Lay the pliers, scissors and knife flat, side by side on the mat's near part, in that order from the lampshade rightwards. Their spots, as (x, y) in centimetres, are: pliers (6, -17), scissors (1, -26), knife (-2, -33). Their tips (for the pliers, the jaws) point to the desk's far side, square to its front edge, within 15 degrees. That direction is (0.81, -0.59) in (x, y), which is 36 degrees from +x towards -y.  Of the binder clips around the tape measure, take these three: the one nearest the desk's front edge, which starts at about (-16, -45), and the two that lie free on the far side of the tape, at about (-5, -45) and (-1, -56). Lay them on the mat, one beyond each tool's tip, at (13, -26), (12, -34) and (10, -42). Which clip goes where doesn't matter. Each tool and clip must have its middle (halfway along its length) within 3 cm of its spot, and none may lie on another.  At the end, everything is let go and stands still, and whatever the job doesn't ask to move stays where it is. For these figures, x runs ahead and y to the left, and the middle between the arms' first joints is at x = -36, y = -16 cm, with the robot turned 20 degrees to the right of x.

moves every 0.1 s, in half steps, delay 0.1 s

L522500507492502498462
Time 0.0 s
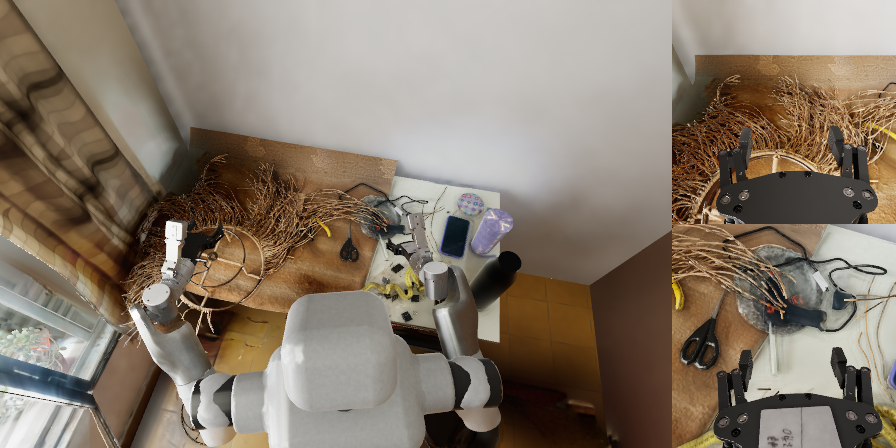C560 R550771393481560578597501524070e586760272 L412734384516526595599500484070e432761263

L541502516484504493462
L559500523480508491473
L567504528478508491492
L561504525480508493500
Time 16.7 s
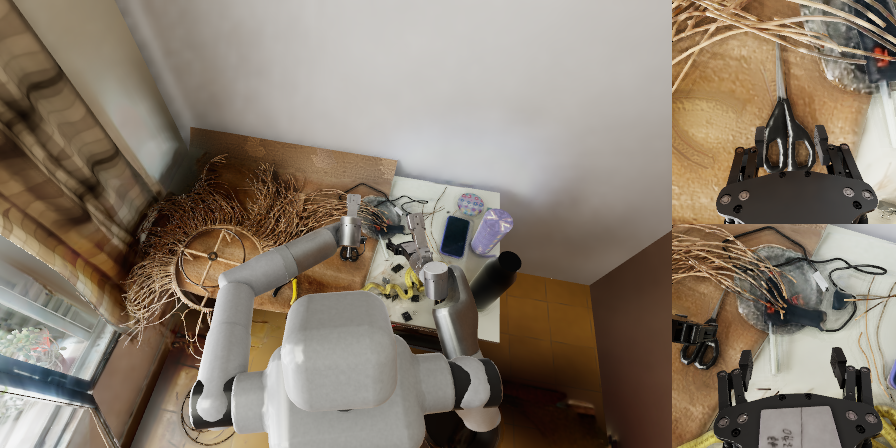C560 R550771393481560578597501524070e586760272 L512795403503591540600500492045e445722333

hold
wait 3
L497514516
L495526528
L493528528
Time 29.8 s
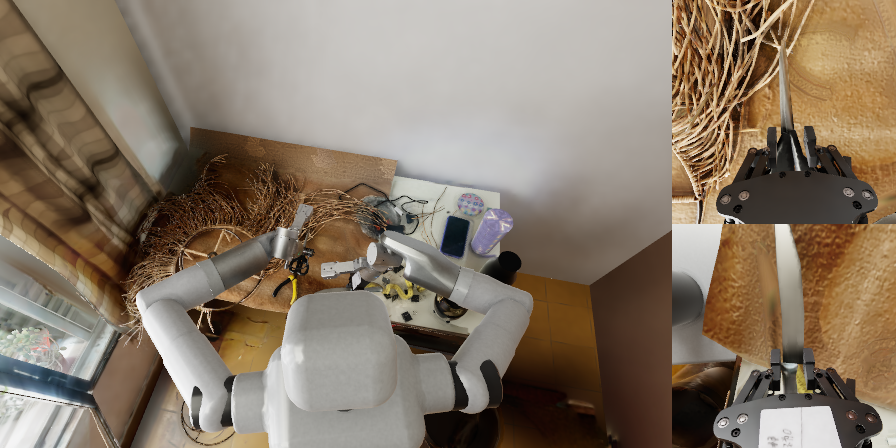C560 R510794359466594499496499600020e602728324 L474789390510592539597501474025e404714319

R494504498498538502490
R492502498500536502490
R494502496498536502490
R510502509500542496490e514438537
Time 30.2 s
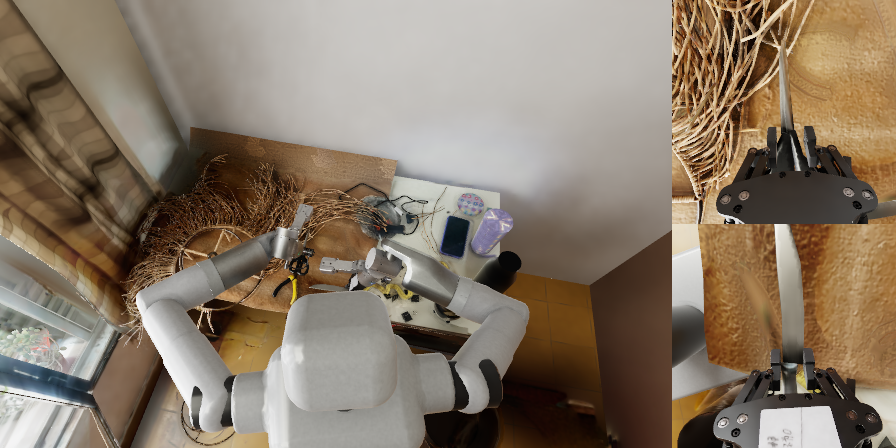C560 R508794358464593506520501598020e602732320 L474789390510592539597501474025e404714319

R515504513500550494490e507470518
R516506509500554494490e498502500
R512506505498554494490
R508508500498552496490
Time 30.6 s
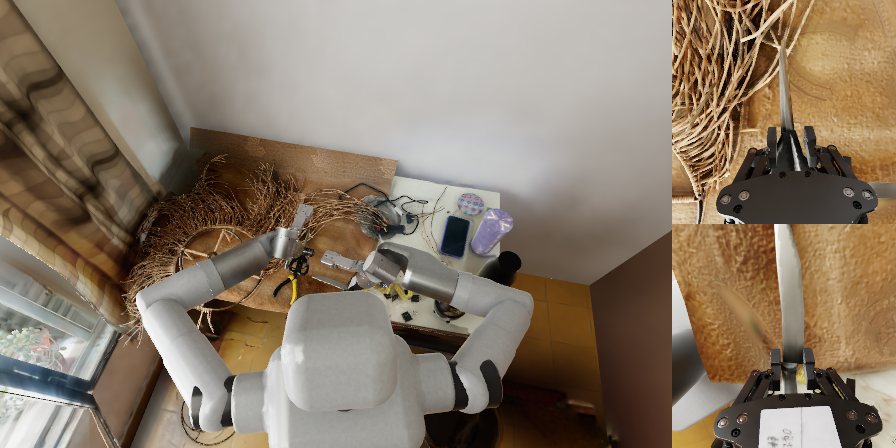C560 R508794361468593516544500590020e603728323 L474789390510592539597501474025e404714319

R502506496498550498490
R498506496496548500490e490502507
R496506498498542502490e495480524
R506502508502536498490
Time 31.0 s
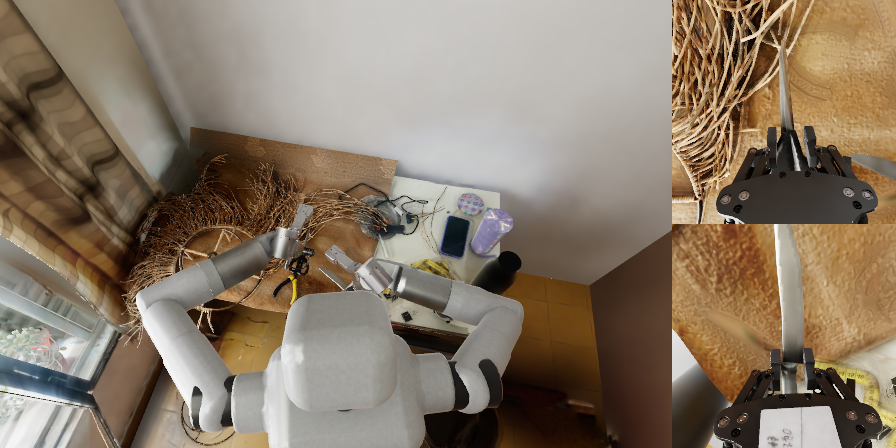C560 R508796360475594523572502570020e599734321 L474789390510592539597501474025e404714319

R502502502500536498490
R496504500498536500490
R494504500498536502490e481496517
R498504502500538500490e484480529
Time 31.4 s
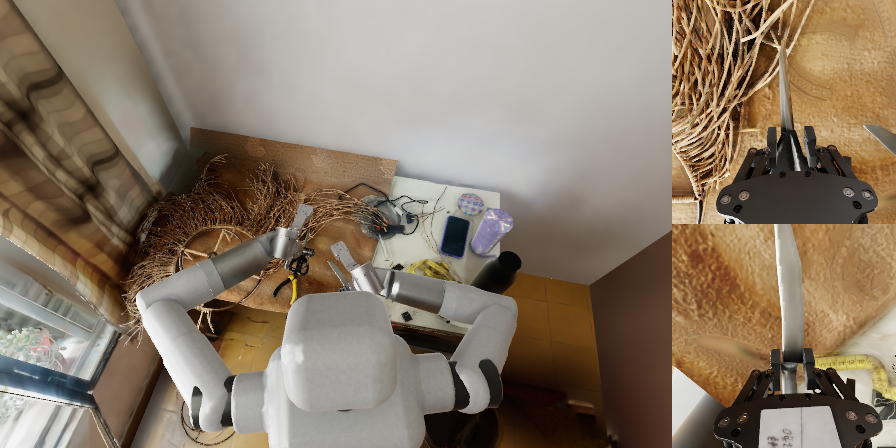C560 R509796361483594529588501548020e596734323 L474789390510592539597501474025e404714319

R502502506502536498490
R500502504500536498490
R502502506500536498490e471428563
R501498514504536496490
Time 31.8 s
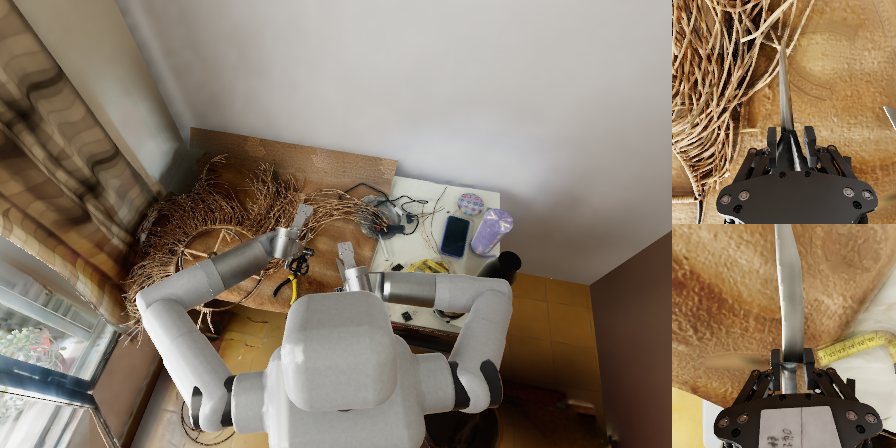C560 R509798360492595531598502521020e592727331 L474789390510592539597501474025e404714319

R501500512504536496490
R502500508502534498490
R502500508500536498490
R501510510502524498490
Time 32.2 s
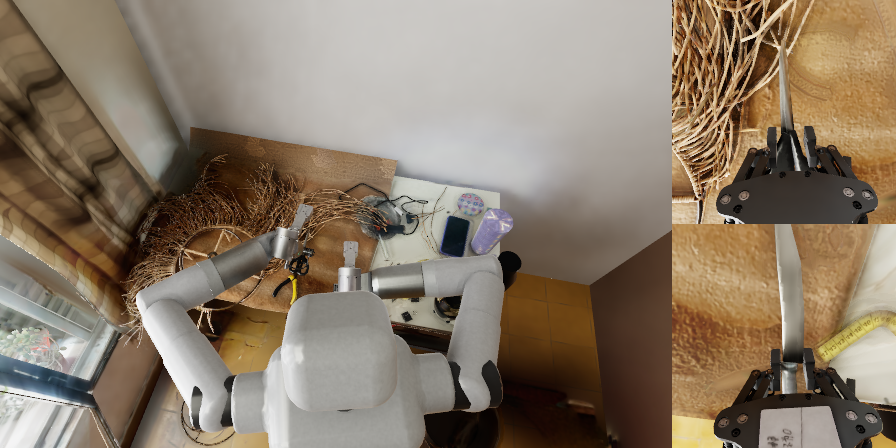C560 R509798361500595532600501497020e586718340 L474789390510592539597501474025e404714319

R499518512504508498490
R502522504500506500490
R500520502
R498516502500504500490
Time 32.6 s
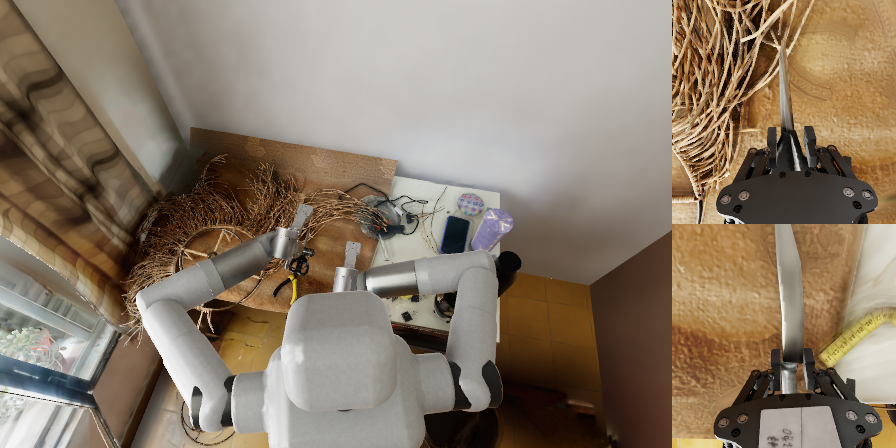C560 R509801363504594532599500485020e582716342 L474789390510592539597501474025e404714319

R498516502
R500516502500504500490
R502514502
R500508502
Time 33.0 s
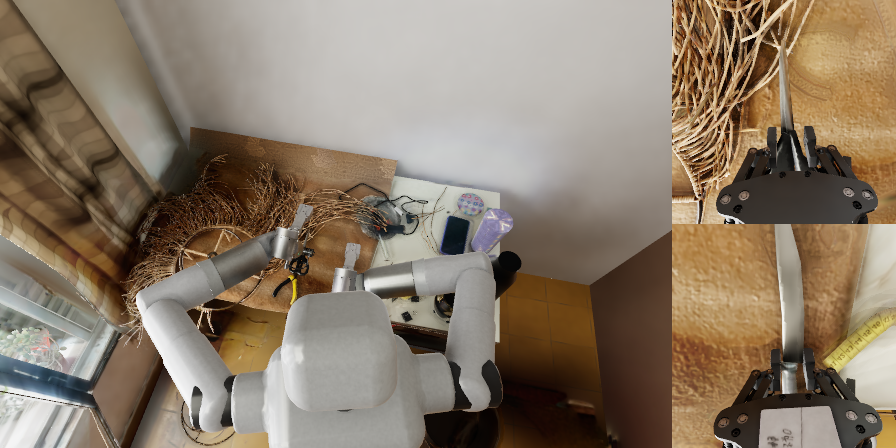C560 R509804363505594532599500483020e581718341 L474789390510592539597501474025e404714319

R500504500
hold
hold
R500502500500502500521
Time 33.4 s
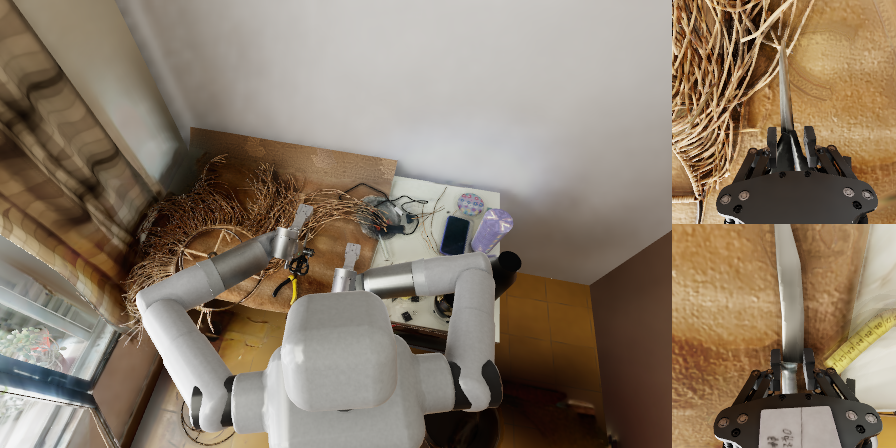C560 R508804363505594532599500483020e580718341 L474789390510592539597501474025e404714319

R500500500500502500521
R502474502500500500517
R506450502
R529446514 L509504486
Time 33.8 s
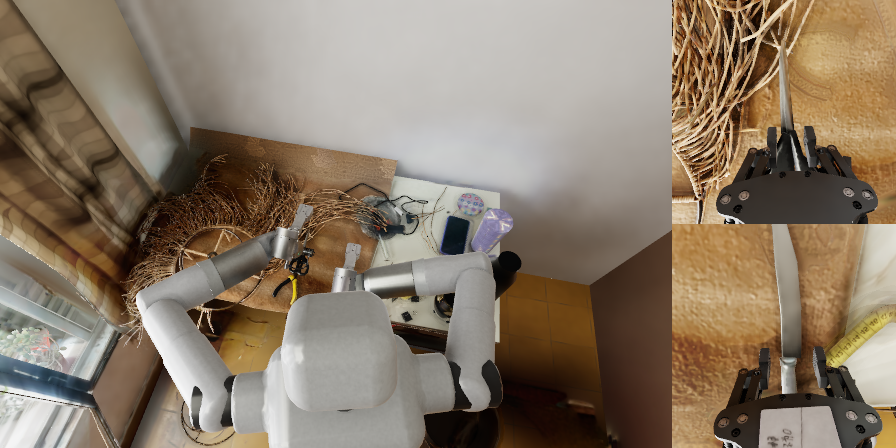C560 R509802363506595532598500483039e582717341 L474789390510592539597501474025e404714319

R553458521 L517508473500502500490
R563470521 L524512465
R563484521498500500500 L528516455
R569496522 L535518446500502498490
